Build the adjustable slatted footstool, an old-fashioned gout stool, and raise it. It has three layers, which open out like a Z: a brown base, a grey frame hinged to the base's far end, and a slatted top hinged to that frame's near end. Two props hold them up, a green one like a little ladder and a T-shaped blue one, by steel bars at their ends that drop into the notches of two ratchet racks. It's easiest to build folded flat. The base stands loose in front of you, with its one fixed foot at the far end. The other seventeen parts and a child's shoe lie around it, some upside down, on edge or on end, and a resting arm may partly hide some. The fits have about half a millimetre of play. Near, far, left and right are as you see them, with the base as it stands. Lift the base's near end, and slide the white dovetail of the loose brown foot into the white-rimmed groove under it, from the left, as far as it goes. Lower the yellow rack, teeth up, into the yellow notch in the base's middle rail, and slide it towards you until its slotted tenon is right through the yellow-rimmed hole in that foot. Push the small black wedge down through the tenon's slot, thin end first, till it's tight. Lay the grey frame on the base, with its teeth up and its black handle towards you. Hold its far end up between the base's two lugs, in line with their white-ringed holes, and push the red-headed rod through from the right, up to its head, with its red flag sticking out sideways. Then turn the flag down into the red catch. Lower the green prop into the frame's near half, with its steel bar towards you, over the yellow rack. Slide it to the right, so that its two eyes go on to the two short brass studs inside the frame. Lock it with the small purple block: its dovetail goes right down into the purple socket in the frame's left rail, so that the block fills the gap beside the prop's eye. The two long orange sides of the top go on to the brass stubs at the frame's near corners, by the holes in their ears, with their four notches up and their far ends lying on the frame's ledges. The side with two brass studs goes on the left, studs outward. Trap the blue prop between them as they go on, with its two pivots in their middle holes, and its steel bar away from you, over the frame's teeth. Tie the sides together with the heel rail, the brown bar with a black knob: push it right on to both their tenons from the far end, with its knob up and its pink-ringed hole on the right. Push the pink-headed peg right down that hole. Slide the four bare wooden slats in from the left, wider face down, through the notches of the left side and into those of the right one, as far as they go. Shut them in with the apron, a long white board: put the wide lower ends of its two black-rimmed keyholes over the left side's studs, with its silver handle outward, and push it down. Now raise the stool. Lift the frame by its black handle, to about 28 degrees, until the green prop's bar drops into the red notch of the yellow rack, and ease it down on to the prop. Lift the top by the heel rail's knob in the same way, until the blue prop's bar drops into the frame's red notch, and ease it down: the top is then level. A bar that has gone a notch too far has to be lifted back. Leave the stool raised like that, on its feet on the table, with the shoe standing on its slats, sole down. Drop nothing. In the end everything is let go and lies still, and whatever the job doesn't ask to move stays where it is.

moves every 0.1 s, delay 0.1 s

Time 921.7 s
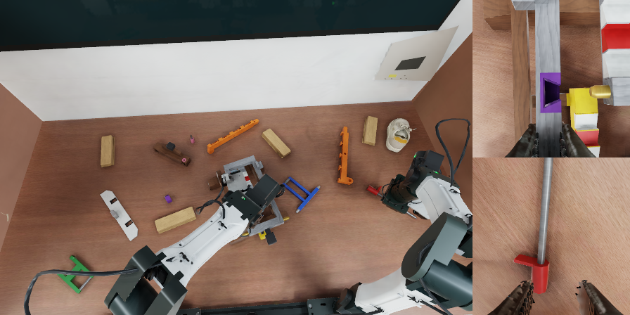C562 R630702320523597513443524421029 L501691316487588546594496534014

R537507493491507491500 L492503504503496505490
R521499496496503493500 L494500503503498503490
R516498498497502495500 L497499502
R515498498497502496500 L498499501
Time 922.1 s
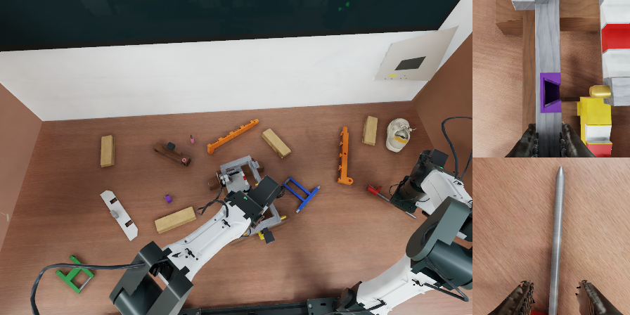C562 R636704319528596506441522422029 L498692316482586547593499537014

R514498499498502497500
R511500499498502497500
R506503497
R502503498
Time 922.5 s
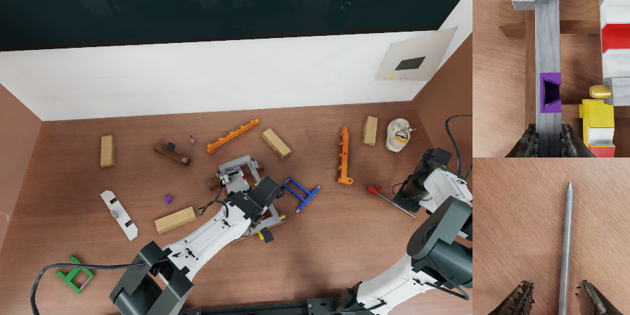C562 R639704319531595504441522423029 L498692317481586548593499537014

hold
hold
hold
L502499500
L502499500
L502499500
L502499500
L502499500
L502499500
L502499500
L502499500
L502499500
L502499500
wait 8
L501502501
L501505500498500500490
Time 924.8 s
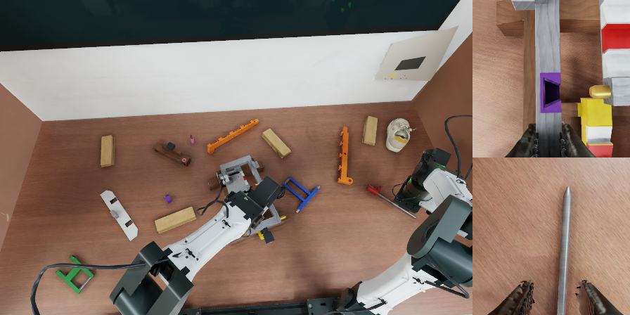C562 R639704319531595503440522423029 L499692316482586548593499537014

L501509499
L500511499497500501490
L500511499497500501490
L499509499
L499506500
